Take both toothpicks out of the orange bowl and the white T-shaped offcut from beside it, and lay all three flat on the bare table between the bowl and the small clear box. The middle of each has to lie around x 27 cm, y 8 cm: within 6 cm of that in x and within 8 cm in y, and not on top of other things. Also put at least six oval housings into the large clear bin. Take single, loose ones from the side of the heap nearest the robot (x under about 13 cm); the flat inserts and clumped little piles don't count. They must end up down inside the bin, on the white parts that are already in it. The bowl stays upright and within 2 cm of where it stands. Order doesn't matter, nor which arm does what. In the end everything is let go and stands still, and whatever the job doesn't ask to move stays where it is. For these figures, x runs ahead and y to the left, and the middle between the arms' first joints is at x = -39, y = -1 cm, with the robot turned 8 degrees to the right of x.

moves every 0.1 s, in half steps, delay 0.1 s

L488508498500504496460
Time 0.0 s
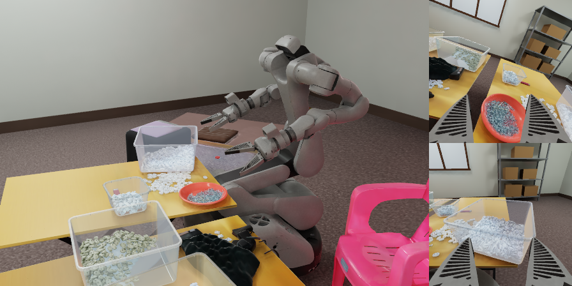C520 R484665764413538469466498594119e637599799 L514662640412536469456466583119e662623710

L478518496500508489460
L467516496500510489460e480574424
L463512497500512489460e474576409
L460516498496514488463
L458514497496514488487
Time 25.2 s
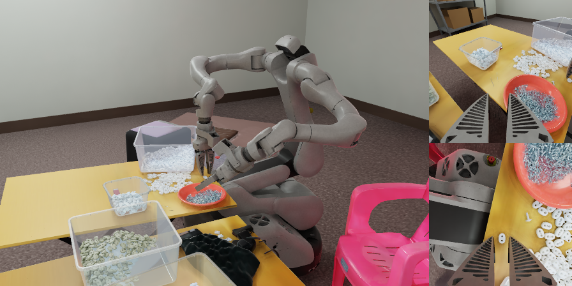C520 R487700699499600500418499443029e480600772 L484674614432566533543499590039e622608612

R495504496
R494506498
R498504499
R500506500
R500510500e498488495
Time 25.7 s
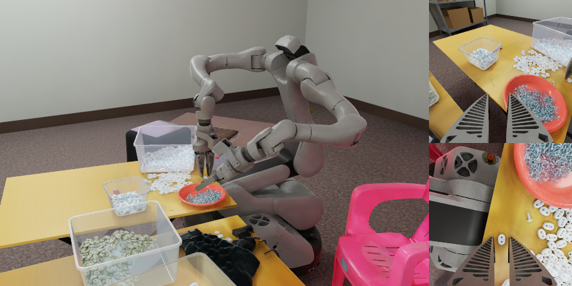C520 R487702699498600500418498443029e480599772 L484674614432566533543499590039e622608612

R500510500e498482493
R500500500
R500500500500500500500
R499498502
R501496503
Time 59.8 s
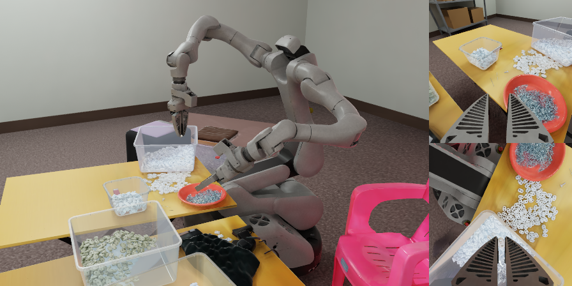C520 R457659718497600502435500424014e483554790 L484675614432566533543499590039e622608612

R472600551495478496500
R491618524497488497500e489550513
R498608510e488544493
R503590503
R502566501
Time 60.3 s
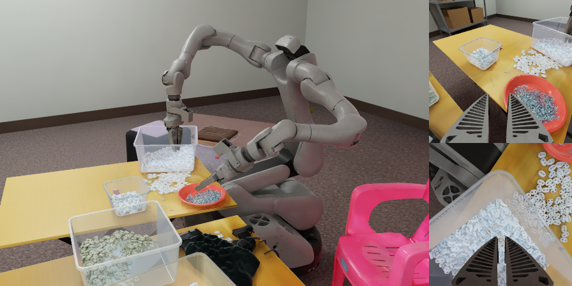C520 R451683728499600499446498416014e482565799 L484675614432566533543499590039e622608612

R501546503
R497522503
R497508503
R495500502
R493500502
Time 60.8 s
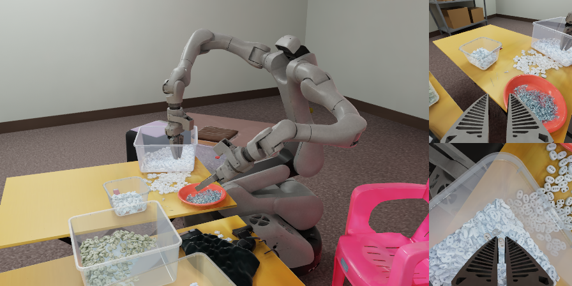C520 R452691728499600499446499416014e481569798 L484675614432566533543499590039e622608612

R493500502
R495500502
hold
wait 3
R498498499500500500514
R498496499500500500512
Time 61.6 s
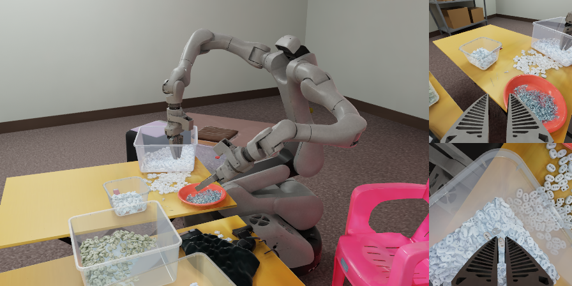C520 R451691728499600499446499416016e481569798 L484675614432566533543499590039e622608612

R500474500500500500507
R503454499
R501412496
R501378492
R509366465497490501500
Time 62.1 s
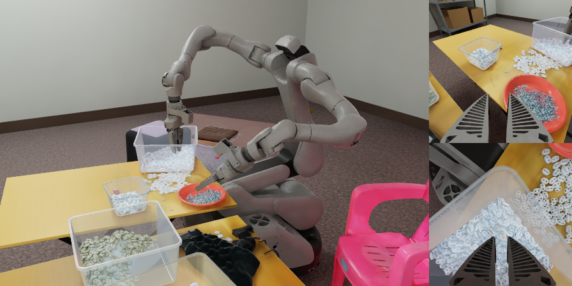C520 R451680729499600500446500416024e482564798 L484675614432566533543499590039e622608612

R520370441498482499500
R535406408498476499500
R541440385499472502500
R553474377500470500500
R559498373501470498500
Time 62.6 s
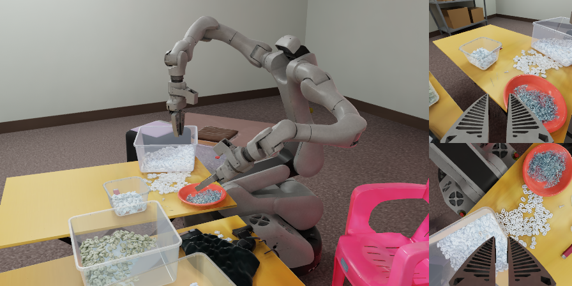C520 R457656708498600498461498408024e483555787 L484675614432566533543499590039e622608612

R558530379501470496500e504516382
R557554383501470496500e510528384
R544588412503470499500
R535618441501470498500
R523628472501482498500
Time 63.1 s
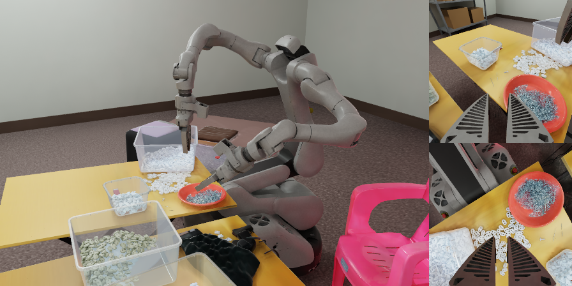C520 R467668681498600498485498401024e484562762 L484675614432566533543499590039e622608612

R518628492501494496500
R513606499
R510588502
R506560500
R504542500
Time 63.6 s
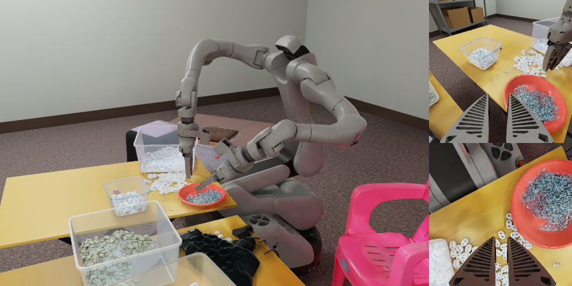C520 R469694679499600499491499400024e483577756 L484675614432566533543499590039e622608612

R503520499
R504508500
hold
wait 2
R500512500
R501522498
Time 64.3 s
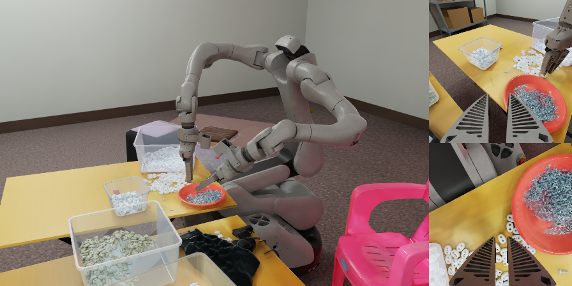C520 R469699679500600499491499400024e483580755 L484675614432566533543499590039e622608612

R502522501
R502518501
R502510501
R503504499
hold
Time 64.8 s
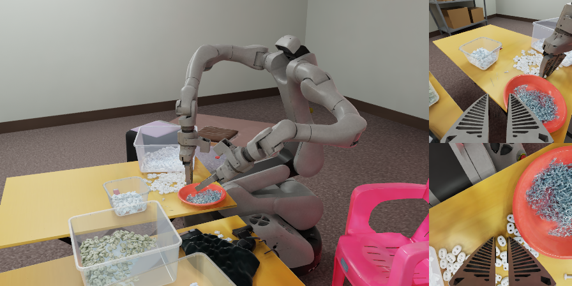C520 R469702679500600499490499400024e483583754 L484675614432566533543499590039e622608612

hold
hold
hold
hold
R502502501500498500495
R502504501500498500495
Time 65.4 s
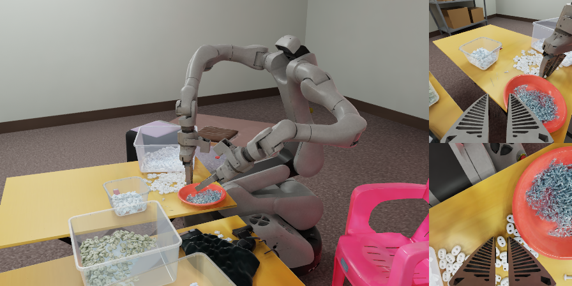C520 R469702679500600499491499400023e483583754 L484675614432566533543499590039e622608612

R502504501500500500490
R500502500500500500491
R500500500500500500493
R500500500500500500495
R500478500500500500495
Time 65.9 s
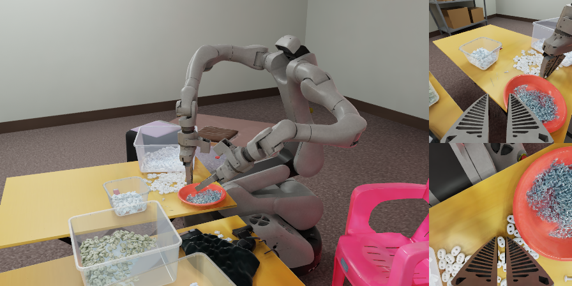C520 R469703679500600499491499400015e483582754 L484675614432566533543499590039e622608612

R500454500500500500505
R498410499
R497380497
R492362499
R492358504497502501500
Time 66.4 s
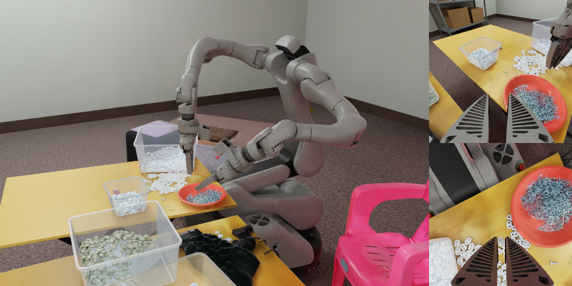C520 R470686680500600499491499400015e483572758 L484675614432566533543499590039e622608612

R485364529497504501500
R475374555499504502500
R463408587499506502500
R457440608497506501500
R453470624e510454611
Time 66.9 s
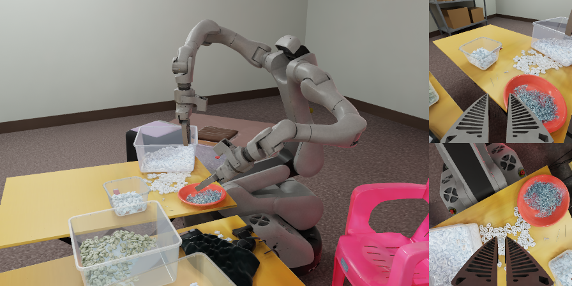C520 R465659693500600499488499401015e483556772 L484675614432566533543499590039e622608612

R453482624497504501500e515464608
R456494618497504501500
R456508618497506501500
R465546600497506501500
R472578579
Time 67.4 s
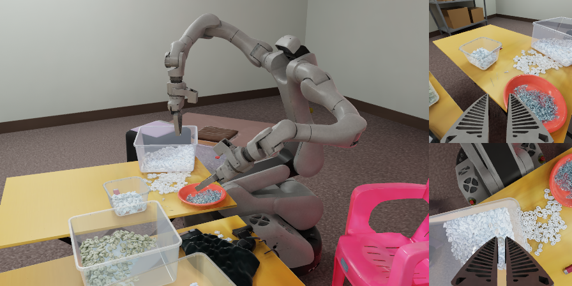C520 R453661726499600500484499401015e485552797 L484675614432566533543499590039e622608612

R487598546
R499610521
R504598506
R503582503
R501558503
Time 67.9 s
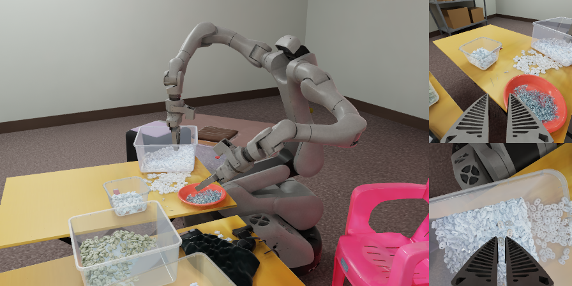C520 R450684734499600498484498401015e484561802 L484675614432566533543499590039e622608612

R501542503
R498520499
R497506501
hold
hold
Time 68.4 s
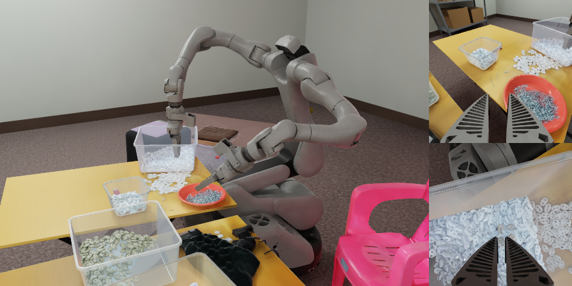C520 R451691734499600499483498401015e482565801 L484675614432566533543499590039e622608612

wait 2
R498498499500502500514
R498496499500502500511
R500474500500500500506
R501452498
R502410494
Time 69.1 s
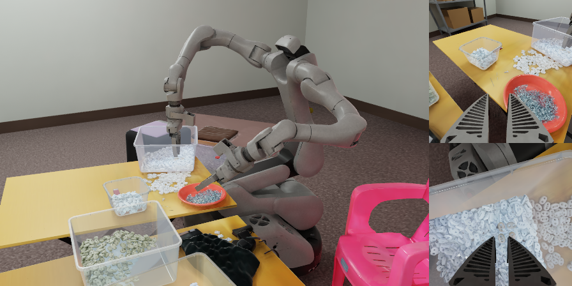C520 R450689735499600499483499402024e483563801 L484675614432566533543499590039e622608612

R504378491
R509366465497496501500
R516370440497490501500
R528408408500486500500
R536442383500484500500
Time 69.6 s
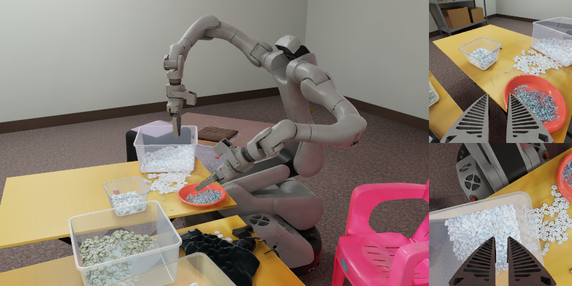C520 R453661726499600498486498401024e486553799 L484675614432566533543499590039e622608612

R545478374500482500500
R548500373503484499500
R549528375503484499500
R548550379503484499500e501534383
R540590410501484498500e500550404
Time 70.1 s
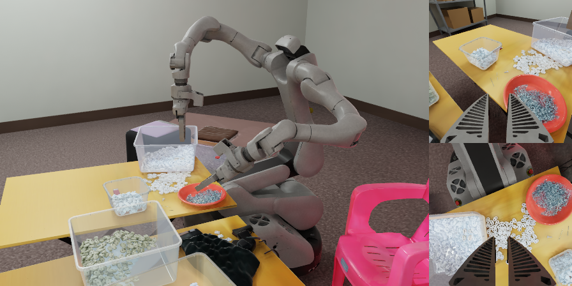C520 R462658695499600498499498400024e484554775 L484675614432566533543499590039e622608612

R534618434501482498500
R521630472503488499500
R517628489
R511606500
R508588501
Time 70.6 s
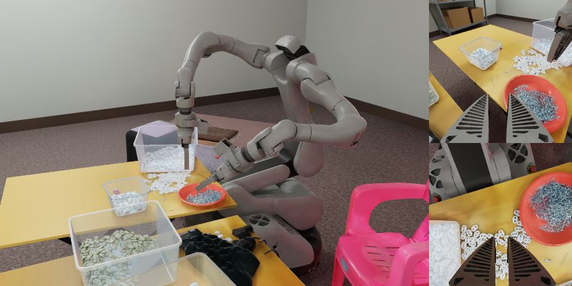C520 R466686683499600498509498400024e483569759 L484675614432566533543499590039e622608612

R506562500
R506544500
R504522500
R503508499
Re499510504
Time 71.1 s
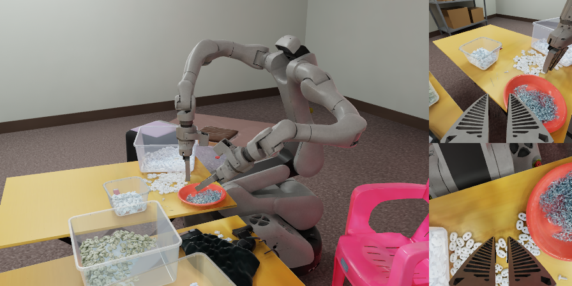C520 R467698683499600498509498400024e482576757 L484675614432566533543499590039e622608612

hold
hold
R504500501
hold
hold
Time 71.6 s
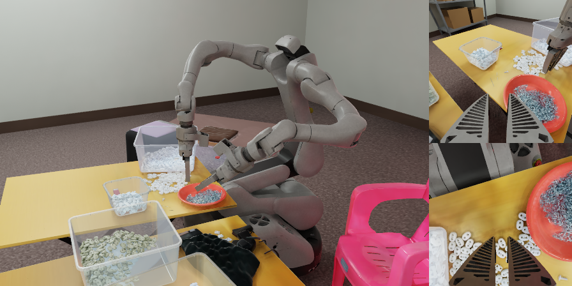C520 R467699683499600498509498400024e482578758 L484675614432566533543499590039e622608612

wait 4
R501508498
R499514497
R499514497
R499514497
R499514497
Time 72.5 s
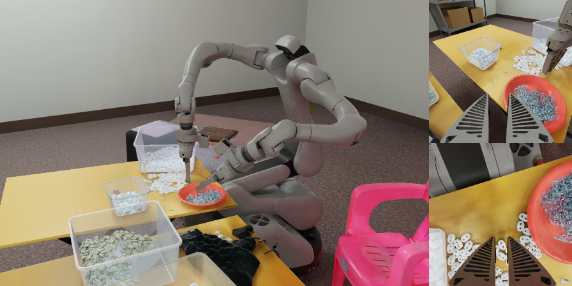C520 R467700683500600499509499400024e482579757 L484675614432566533543499590039e622608612

R498512499
R496508500
R491504501
R491504501
R493504502
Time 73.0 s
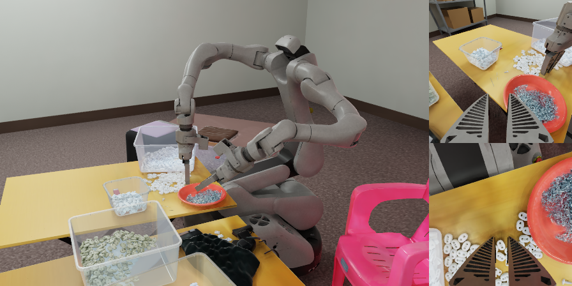C520 R466702683499600498508498400024e482581757 L484675614432566533543499590039e622608612

R497504501
R499504502
R499504504
R499504504
R499504504
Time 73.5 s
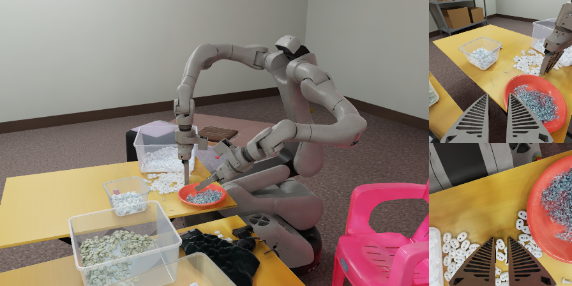C520 R465702683499600498508498400024e483581757 L484675614432566533543499590039e622608612

hold
hold
R501502498500500500495
R501504498500500500495
R500502500500500500490
R500502500500500500491
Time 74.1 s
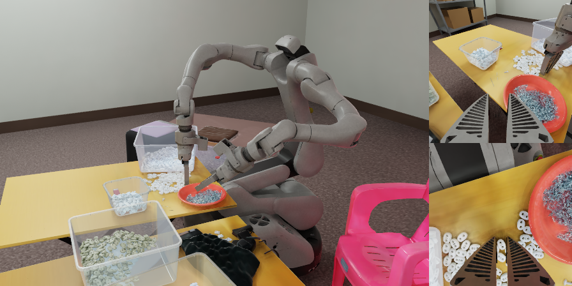C520 R465703683499600499509499400017e483581757 L484675614432566533543499590039e622608612

R500500500498500499493
R500500500498500499493
R499500502500500500495
R499500502500500500495
R499500502500500500505
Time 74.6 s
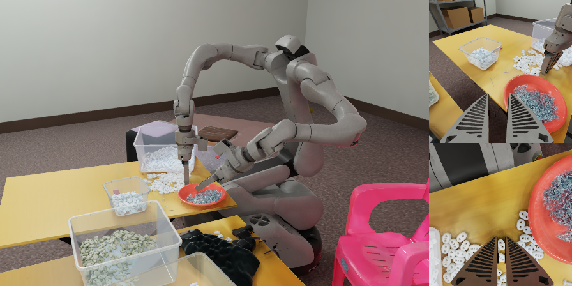C520 R465703683500600498508498400014e482581757 L484675614432566533543499590039e622608612

R500476500
R500450500
R498406499
R497374497
R491356501499506502500
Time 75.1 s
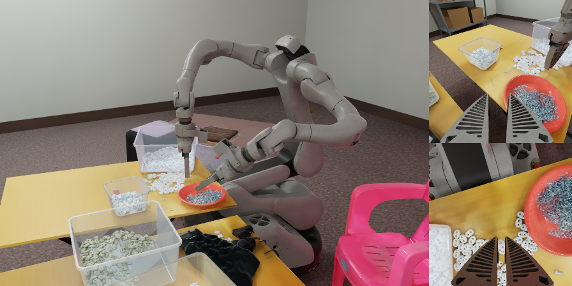C520 R466691683500600498509498400014e482574759 L484675614432566533543499590039e622608612

R492352505499510502500
R475364533499514502500
R460378560499516502500
R448416592499516502500
R440450614497516501500
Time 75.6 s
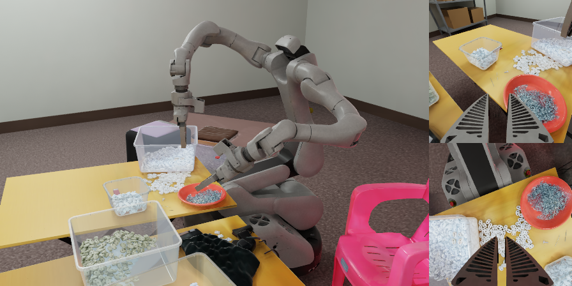C520 R461661693500600499499499400014e483557770 L484675614432566533543499590039e622608612

R438482624498516499500
R437500622498516499500e510484593
R448540604497516501500e507500573
R456568584497514501500
R474596552500510500500
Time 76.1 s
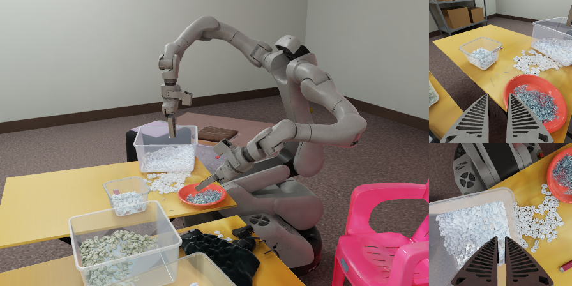C520 R447663722499600499486499401014e484554791 L484675614432566533543499590039e622608612

R490614526
R500604511
R505590504
R502562501
R501544503e494532500
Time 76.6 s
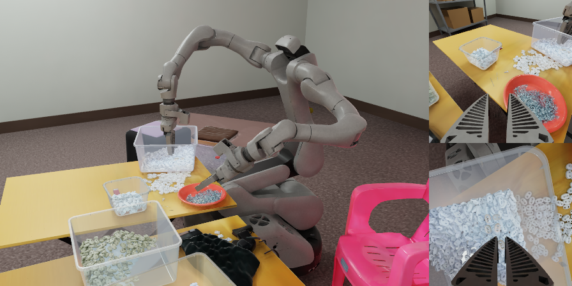C520 R445687727499600498483498401014e481564793 L484675614432566533543499590039e622608612

R497522501e497522503
R500506500
hold
R496498499
R497498497
R499498497
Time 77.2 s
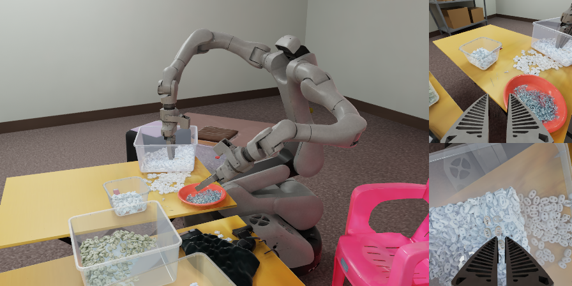C520 R445691728500600499483499401014e480568793 L484675614432566533543499590039e622608612

R498498499
hold
hold
R500498500500500500514
R500496500500500500506
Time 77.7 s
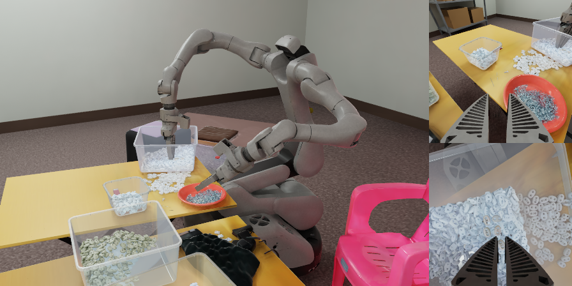C520 R444691728499600499483499402016e480567793 L484675614432566533543499590039e622608612

R500474500
R500454500
R500416494
R503386493
R509374471497502501500
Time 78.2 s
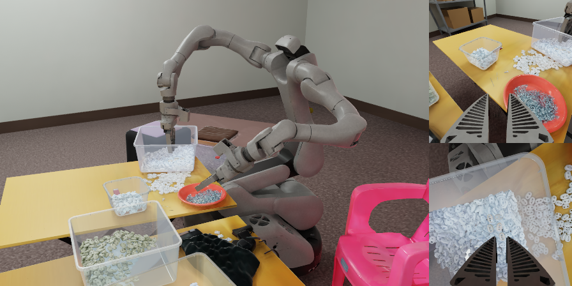C520 R445680728500600500482500402020e481562794 L484675614432566533543499590039e622608612

R518374453497506501500
R533406423499508502500
R546436400499510502500
R557472389502510501500
R556496384502508501500
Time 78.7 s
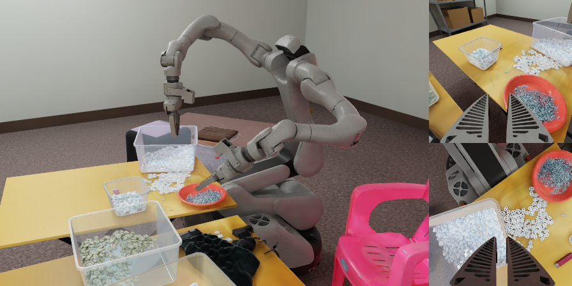C520 R453656710499600498476498403020e484552786 L484675614432566533543499590039e622608612

R556534391502508501500
R555562399502510501500
R543596426500510500500
R531622452501510498500
R519628479501506498500
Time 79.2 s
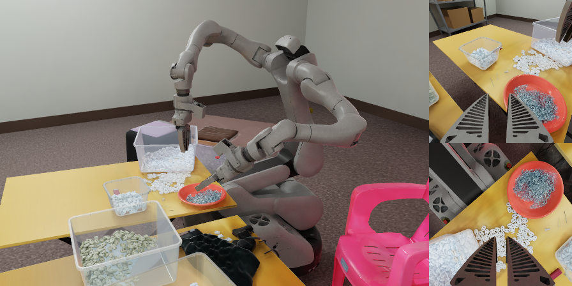C520 R465669686498600498467497406020e484558765 L484675614432566533543499590039e622608612

R510626497
R505604504
R506586502
R502560501
R501544503
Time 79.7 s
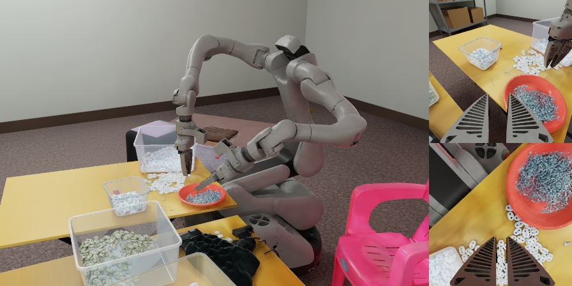C520 R467694684499600498466498406020e483572759 L484675614432566533543499590039e622608612

R499524502
R499510504
R497504503
R497504503
R497504503
R497504501
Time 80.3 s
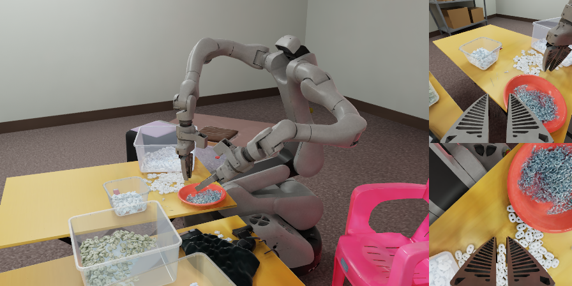C520 R467698684499600498466498406020e482575758 L484675614432566533543499590039e622608612

hold
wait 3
R498510499
R496520500
R500522500
R503518499
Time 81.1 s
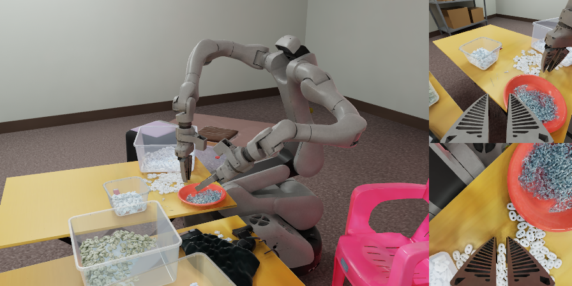C520 R466700684498600498465498406020e482576758 L484675614432566533543499590039e622608612

R500510500
R495504502
R493500502
R492500504
R493500506
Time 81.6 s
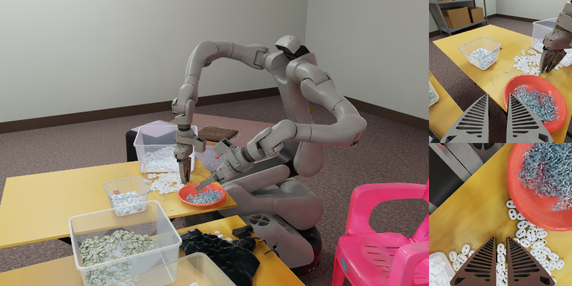C520 R464702684498600498465498406020e482578757 L484675614432566533543499590039e622608612

R493500506
R493500506
R493500508
R498500506
R501502503
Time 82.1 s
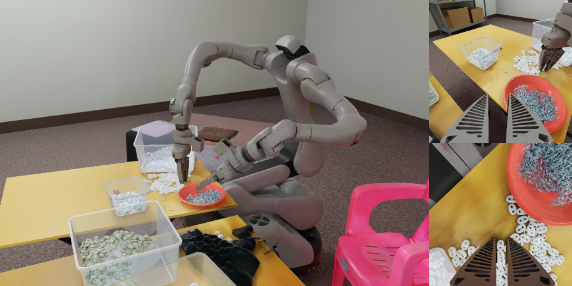C520 R462702685498600498465497406020e482579758 L484675614432566533543499590039e622608612

hold
R503500503
R503500503
R503500503
hold
hold
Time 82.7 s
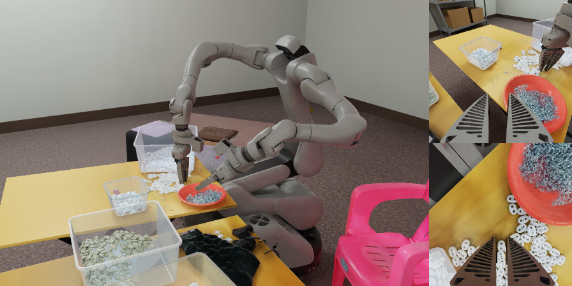C520 R462703685499600498466498406020e482579758 L484675614432566533543499590039e622608612

R500502500501500498495
R500504500500500500495
R501502498500500500492
R501500498500500500493
R498500499500500500494
R500500500500500500495
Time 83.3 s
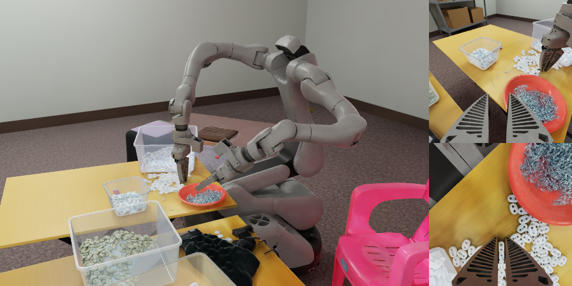C520 R462703685499600498466498406012e482579758 L484675614432566533543499590039e622608612

R501500498500500500495
R500476500500500500505
R500450500
R497404497
R496370494
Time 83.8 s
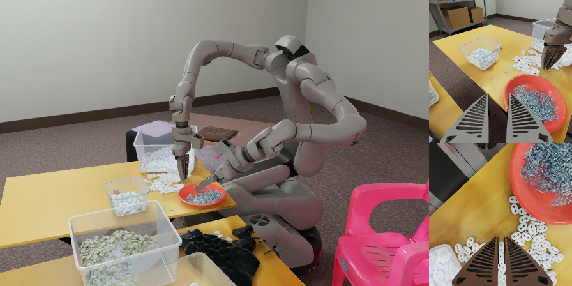C520 R463697686500600499466499406012e482575760 L484675614432566533543499590039e622608612

R492354499
R490350505
R480364537
R469380565
R459418598
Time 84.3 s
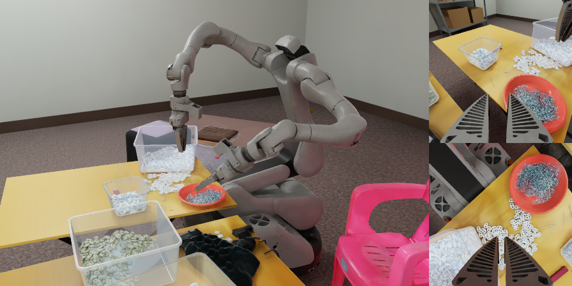C520 R460664692499600499466499406012e484557769 L484675614432566533543499590039e622608612

R450454620
R449482630
R452498627
R458538610
R463570593
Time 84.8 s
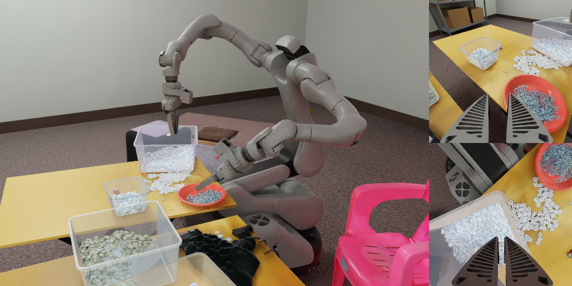C520 R448659723499600500466500406011e485552793 L484675614432566533543499590039e622608612

R481598557
R495616526
R503608510
R503592503
R503564499
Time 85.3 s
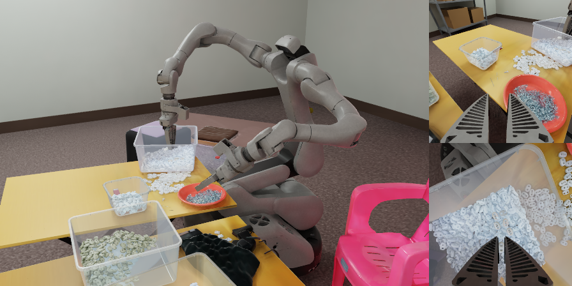C520 R444683734499600498466498406011e483561800 L484675614432566533543499590039e622608612

R502546501
R498522499
R497508501
hold
hold
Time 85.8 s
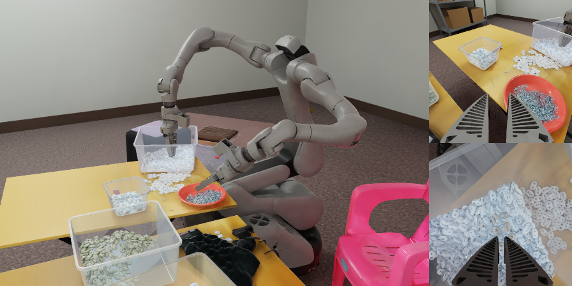C520 R445691734499600499466498406011e482566798 L484675614432566533543499590039e622608612

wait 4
R500498500500500500529
R500496500500500500529
R500478500500500500517
R500458500
R501420498
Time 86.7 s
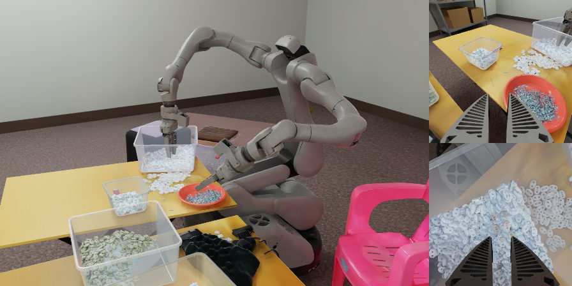C520 R444689735499600499466499406039e482564799 L484675614432566533543499590039e622608612

R504390495
R501378492
R499382491
R499400491
R498416493
